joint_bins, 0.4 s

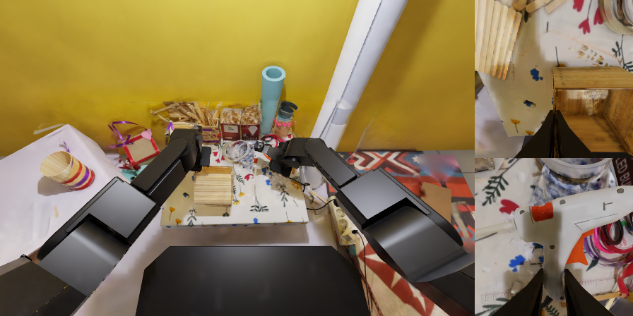R joints -26 9 32 -53 7 41 39, 570 -92 57, 26 23 -94, 91 -38 16, 23. L joints 23 -14 -37 69 29 24 -79, 534 167 100, 0 -1 -100, -6 -100 1, 4. Torso joints 248. Base. Camera 217 28 721, 50 1 -87, 0 -100 -1

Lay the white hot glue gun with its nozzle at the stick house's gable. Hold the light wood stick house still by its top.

133 143 131 92 117 165 141 0 130 126 122 129 132 131 129 0 128 128 128 128
